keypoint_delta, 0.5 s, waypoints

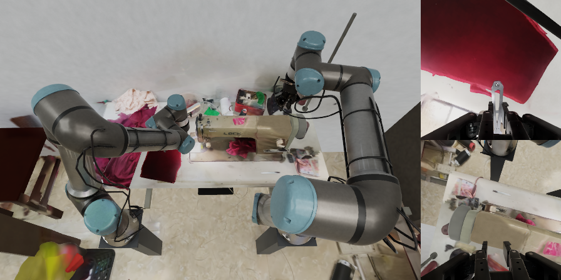R 305 751 613, 0 100 0, -96 0 -26, 30. L -134 1059 642, 3 100 1, -35 0 94, 16. Camera 1072, 0 86 52, 100 0 0

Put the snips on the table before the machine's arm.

R500500500504500501496500499 L477459488507500485495500514
